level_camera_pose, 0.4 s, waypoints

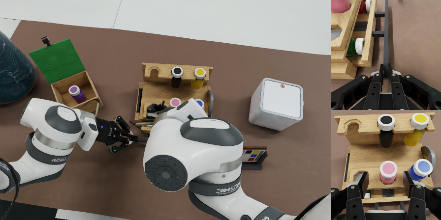R 33 589 291, 8 70 71, 99 0 -11, 59. L -101 735 228, 74 67 -2, -4 3 -100, 11. Camera 777, 1 91 42, 100 -1 0
R508647323508570571599500489059 L475684307574567498496503400011

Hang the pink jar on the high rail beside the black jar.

R509648323508571570599501488059 L475684314574567496494500400000
